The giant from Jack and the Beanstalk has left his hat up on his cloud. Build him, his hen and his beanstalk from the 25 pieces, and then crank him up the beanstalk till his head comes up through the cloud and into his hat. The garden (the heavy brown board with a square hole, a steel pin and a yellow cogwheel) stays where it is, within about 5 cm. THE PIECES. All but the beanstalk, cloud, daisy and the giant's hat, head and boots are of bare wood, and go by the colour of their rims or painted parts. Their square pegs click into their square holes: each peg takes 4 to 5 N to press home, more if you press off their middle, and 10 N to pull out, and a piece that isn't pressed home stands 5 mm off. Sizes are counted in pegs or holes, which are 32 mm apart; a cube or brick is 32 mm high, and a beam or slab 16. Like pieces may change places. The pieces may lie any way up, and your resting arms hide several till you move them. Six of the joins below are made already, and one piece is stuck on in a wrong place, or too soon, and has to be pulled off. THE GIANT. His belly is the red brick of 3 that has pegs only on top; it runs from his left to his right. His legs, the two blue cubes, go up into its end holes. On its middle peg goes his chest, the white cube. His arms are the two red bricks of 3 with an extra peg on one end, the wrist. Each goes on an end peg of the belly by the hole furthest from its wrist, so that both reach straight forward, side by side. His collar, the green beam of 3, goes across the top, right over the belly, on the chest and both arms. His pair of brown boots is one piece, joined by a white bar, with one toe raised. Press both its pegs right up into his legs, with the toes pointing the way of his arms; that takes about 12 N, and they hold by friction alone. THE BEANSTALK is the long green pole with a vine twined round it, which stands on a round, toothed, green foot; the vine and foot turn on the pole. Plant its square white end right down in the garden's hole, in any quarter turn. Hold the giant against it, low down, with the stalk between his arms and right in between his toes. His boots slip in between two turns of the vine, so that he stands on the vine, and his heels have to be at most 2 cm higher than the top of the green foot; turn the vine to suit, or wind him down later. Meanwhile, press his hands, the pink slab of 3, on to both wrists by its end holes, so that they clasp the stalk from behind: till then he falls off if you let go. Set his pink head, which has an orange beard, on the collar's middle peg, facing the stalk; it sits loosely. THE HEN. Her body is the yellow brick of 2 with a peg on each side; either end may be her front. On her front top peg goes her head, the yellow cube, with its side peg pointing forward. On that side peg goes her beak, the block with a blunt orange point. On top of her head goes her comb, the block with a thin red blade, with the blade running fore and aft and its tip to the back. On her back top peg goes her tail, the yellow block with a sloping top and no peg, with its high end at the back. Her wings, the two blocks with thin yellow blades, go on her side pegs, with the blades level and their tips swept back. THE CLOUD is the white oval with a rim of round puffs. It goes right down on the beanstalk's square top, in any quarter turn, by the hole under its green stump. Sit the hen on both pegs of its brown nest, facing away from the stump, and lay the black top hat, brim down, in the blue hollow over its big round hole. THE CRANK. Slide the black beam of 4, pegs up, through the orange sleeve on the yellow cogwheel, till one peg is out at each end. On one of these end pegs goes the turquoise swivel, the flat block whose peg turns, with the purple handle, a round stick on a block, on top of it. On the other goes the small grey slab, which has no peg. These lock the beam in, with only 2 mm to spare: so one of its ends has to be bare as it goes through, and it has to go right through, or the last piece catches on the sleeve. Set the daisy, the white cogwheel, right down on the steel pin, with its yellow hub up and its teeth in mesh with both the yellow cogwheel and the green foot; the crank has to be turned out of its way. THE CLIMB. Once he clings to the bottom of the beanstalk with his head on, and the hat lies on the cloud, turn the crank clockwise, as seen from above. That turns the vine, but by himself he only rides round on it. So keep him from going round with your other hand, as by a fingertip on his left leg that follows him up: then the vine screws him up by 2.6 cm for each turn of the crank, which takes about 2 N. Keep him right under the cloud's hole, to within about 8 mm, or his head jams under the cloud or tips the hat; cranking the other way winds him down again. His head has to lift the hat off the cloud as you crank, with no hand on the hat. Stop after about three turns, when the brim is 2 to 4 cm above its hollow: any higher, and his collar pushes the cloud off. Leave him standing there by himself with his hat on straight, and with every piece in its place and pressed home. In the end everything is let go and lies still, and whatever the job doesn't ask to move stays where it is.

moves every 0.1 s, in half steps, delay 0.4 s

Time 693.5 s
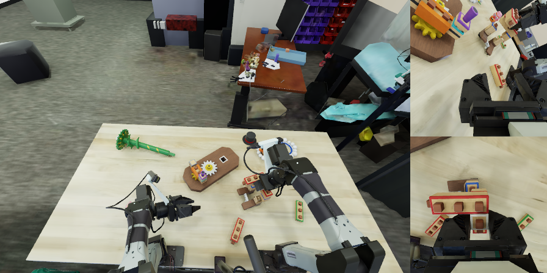C551 R568685326495597522595498531031 L494685308591529530542428444057

R488494513509498505490 L505496497496500493500
R487494515509498505490 L503496497498500493500
R488494513509498505490 L503496497498500493500
R490496512507498504490 L505496495496500493500
R491496510507498504490 L503496497498500493500
R491496510507498504490 L503496497496500493500
R491496510507498504490 L505496495496500493500
R485498510509498507490 L505496497498500493500
